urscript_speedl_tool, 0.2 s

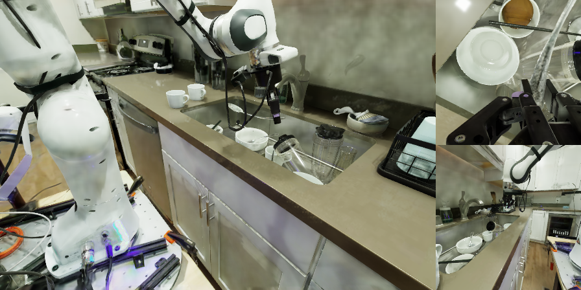R 185 258 624, 29 96 -6, 14 1 99, 20. Camera 352, 0 49 87, 100 1 0

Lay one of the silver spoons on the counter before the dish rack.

speedl(in_tool([-0.201, -0.206, 0.065, 0.05, 0.09, 0.16]), a=5)
rq_move(254)
